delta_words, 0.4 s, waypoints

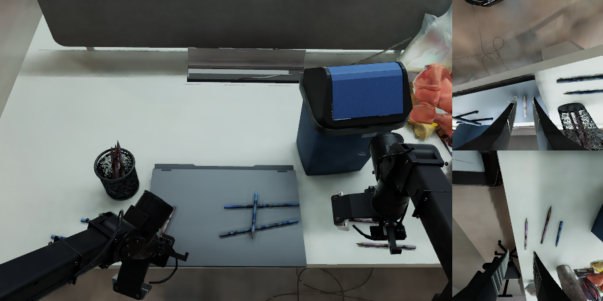R 339 741 332, 17 99 -1, 6 0 100, 38. L -128 816 312, 10 95 30, -95 0 32, 27. Camera 856, 2 82 57, 100 -3 0

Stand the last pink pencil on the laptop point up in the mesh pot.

R right 0 tipaway 0 open 1 L right 0 close 27
